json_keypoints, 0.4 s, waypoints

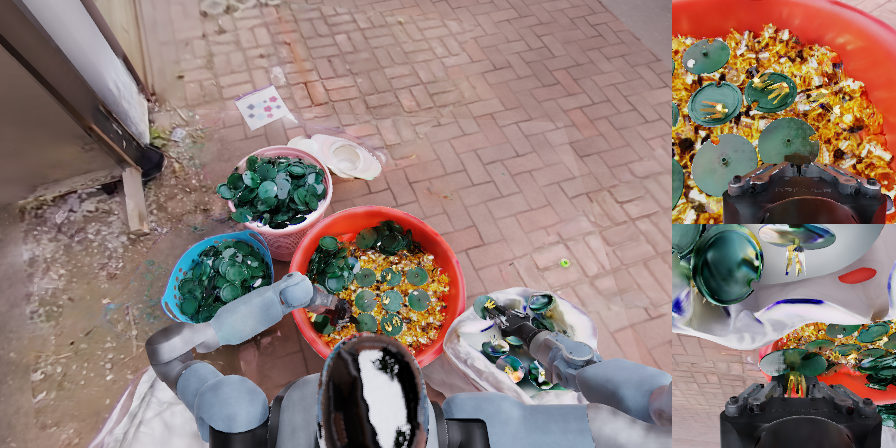R 325 -408 606, 66 32 -68, -44 90 -1, 19. L 314 -38 411, -11 -66 -74, -95 30 -12, 0. Camera 1 50 1694, 47 0 -88, 3 -100 2
{"right": {"points": [245.9, -447.1, 686.7, 334.1, -426.2, 605.6, 316.7, -390.8, 605.4]}, "left": {"points": [328.0, 40.9, 500.6, 304.8, -35.2, 410.1, 323.7, -41.1, 412.5]}}

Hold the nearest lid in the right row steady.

{"right": {"points": [148.6, -508.9, 682.9, 238.5, -485.1, 606.4, 231.2, -466.5, 606.1]}, "left": {"points": [327.9, 40.8, 500.6, 304.7, -35.1, 410.1, 323.6, -41.1, 412.5]}}
